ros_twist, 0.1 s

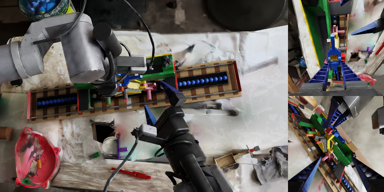R 351 -97 98, 83 51 -21, 50 -52 69, 103. L 386 16 131, 8 1 -100, -99 -11 -8, 36. Camera 142 -205 855, 26 17 -95, 3 -99 -17

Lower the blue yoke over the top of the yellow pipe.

right_twist: {linear: {x: 0.000, y: 0.000, z: 0.000}, angular: {x: 0.00, y: 0.00, z: 0.00}}
right_gripper: {position: 0.103}
left_twist: {linear: {x: -0.007, y: 0.002, z: -0.007}, angular: {x: -0.05, y: 0.12, z: 0.01}}
left_gripper: {position: 0.000}
